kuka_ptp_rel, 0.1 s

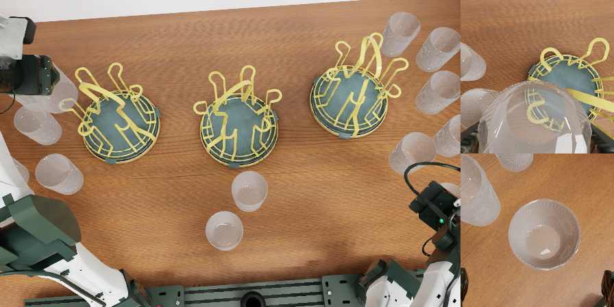R joints -46 38 34 -51 -1 -1, 141 -389 155, 43 -41 -81, -70 -71 -1, 93. L joints 23 110 119 -75 16 28, 422 382 275, 48 -10 -87, -14 -99 4, 67. Camera 15 32 903, 34 0 -94, -6 -100 -2

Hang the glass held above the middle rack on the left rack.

R: PTP_REL {A1 0.13, A2 -0.13, A3 -0.15, A4 0.07, A5 0.08, A6 0.14}
R: GRIP(93.4)
L: PTP_REL {A1 0.02, A2 -0.05, A3 -0.01, A4 -0.03, A5 0.01, A6 0.04}
L: GRIP(25.9)
